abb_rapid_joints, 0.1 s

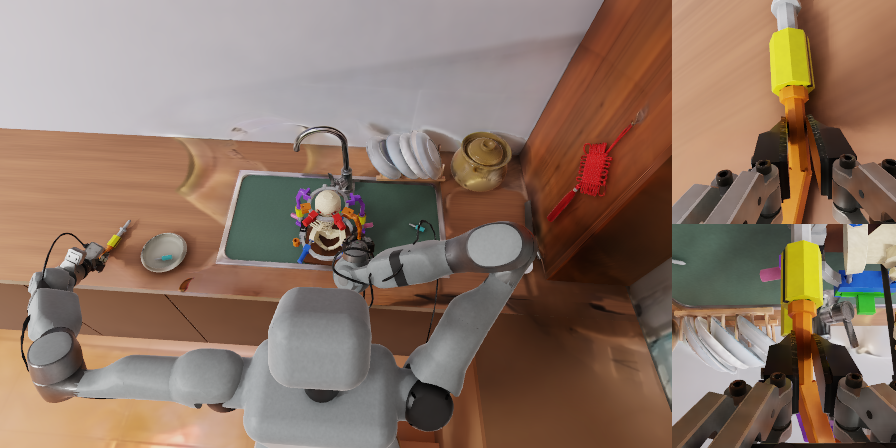R joints -107 -67 81 129 -21 -26 -65, 490 -68 179, 80 -4 -60, 4 100 0, 14. L joints -19 0 79 -53 -57 -4 34, 456 809 16, 71 13 -70, -25 -87 -41, 13. Camera -163 -35 1227, 55 3 -84, 6 -100 0
T_ROB_R: MoveAbsJ [-107.1,-67.5,81.3,129.2,-20.7,-25.9,-64.8], vmax, fine, tool0;
T_ROB_R: g_MoveTo 13.6;
T_ROB_L: MoveAbsJ [-19.1,0.5,78.5,-53.4,-56.9,-4.5,34.2], vmax, fine, tool0;
T_ROB_L: g_MoveTo 12.6;

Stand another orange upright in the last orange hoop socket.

T_ROB_R: MoveAbsJ [-107.1,-67.4,81.3,129.1,-20.7,-25.9,-64.8], vmax, fine, tool0;
T_ROB_R: g_MoveTo 24.8;
T_ROB_L: MoveAbsJ [-21.4,3.0,75.8,-56.7,-52.9,-1.7,35.0], vmax, fine, tool0;
T_ROB_L: g_MoveTo 0.0;
